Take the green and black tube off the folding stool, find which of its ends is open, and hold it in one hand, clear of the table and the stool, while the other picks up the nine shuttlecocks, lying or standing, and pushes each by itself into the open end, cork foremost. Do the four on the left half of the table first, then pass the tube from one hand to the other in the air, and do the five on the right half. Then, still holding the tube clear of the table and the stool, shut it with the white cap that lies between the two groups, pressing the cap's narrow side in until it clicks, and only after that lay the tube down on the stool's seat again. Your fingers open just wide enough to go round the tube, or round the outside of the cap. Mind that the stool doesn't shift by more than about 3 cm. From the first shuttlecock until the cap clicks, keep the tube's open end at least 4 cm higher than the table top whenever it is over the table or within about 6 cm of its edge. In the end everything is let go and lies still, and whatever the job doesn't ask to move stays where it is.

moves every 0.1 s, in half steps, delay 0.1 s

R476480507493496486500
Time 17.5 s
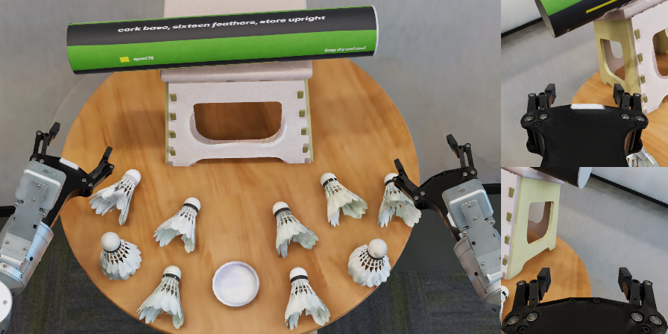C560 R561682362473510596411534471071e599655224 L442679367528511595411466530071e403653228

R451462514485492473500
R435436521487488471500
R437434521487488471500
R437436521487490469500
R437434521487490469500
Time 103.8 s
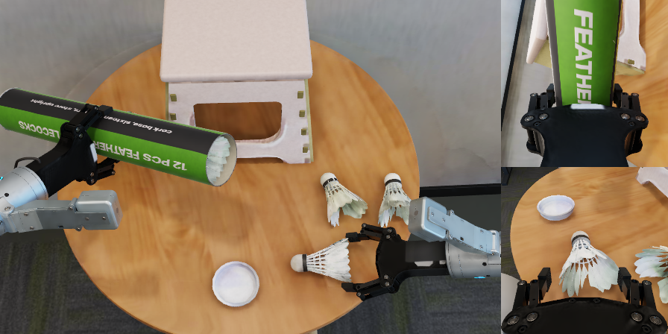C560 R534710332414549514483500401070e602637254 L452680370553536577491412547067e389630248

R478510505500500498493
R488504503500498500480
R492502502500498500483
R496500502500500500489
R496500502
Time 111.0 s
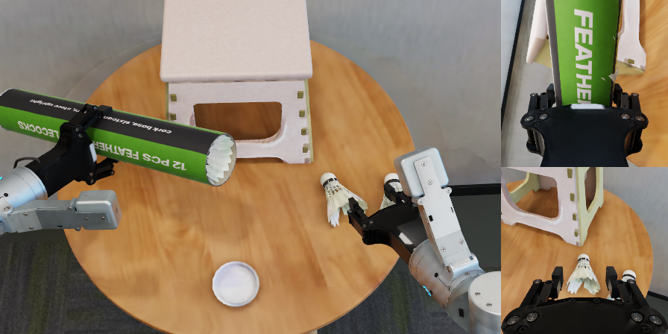C560 R540683344472554579407503465046e613639232 L452680370553536577491412547067e389630248

R546542502504532502509
R528540495498520502506
R526540495498518504517
R538540502502526504516
R532546497500522502510
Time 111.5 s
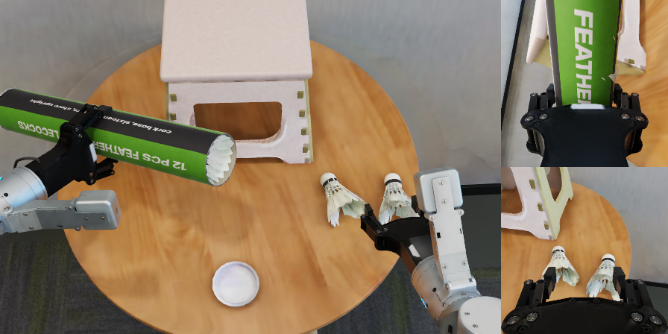C560 R550691344488551585401502485064e611643229 L452680370553536577491412547067e389630248

R518540495500514502500
R514538497500510500500
R510538496500508500500
R506532496500506500500
R504528496498506500500
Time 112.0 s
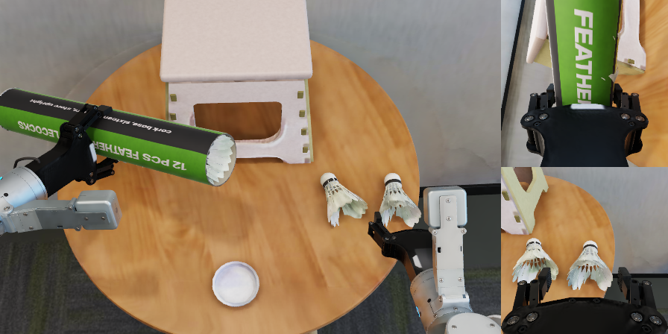C560 R555699345498550587400501497070e607648227 L452680370553536577491412547067e389630248

R504522496
R502520496500504502500
R504520496
R502522496498504500500
R502518496
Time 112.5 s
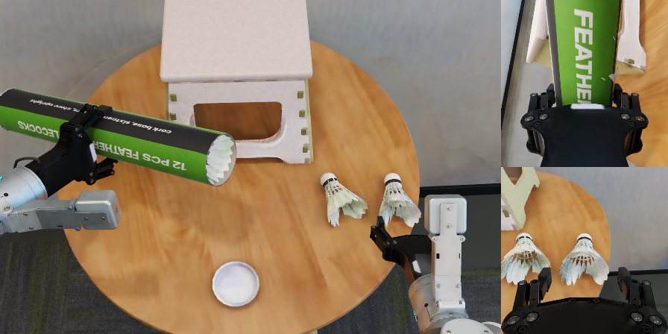C560 R557703345502549587400500502070e605649226 L452680370553536577491412547067e389630248

R498512496
R498508496
R496506496
R496506496
R496506496
R498504498
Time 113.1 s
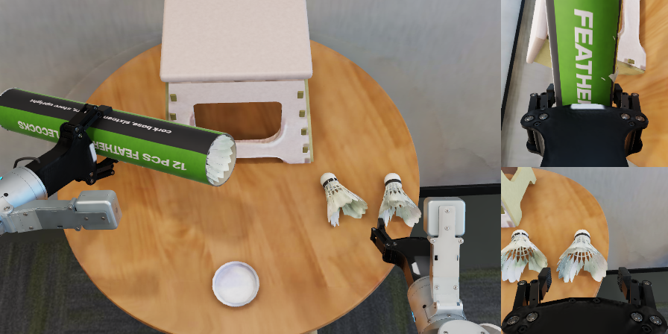C560 R557705344502550587400501502070e604650227 L452680370553536577491412547067e389630248

hold
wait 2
R497514520
R496530540
R498524550
R500518548
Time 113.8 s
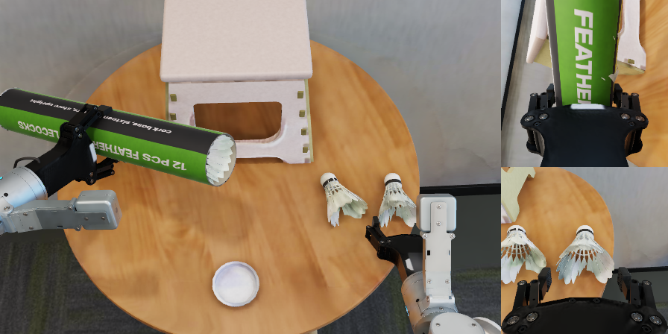C560 R556710348502551586400500502070e601652229 L452680370553536577491412547067e389630248

R502508536502500502494
R501504526502500502494
R503500516502502500479
R500496510502500500482
R500494508500500500489
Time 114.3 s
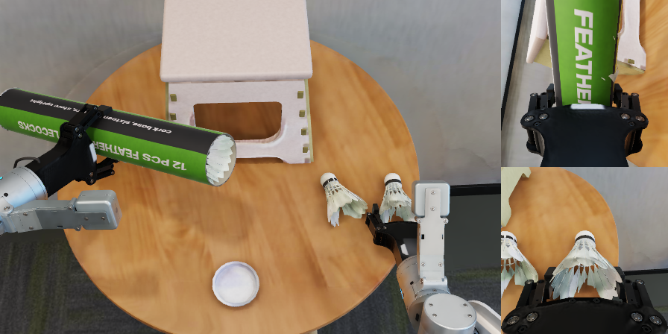C560 R556713354502550586400500502054e598653233 L452680370553536577491412547067e389630248

R502494508
R470460497500486498500
R437426485498472498500
R427404483498464498500
R431406485498462496500
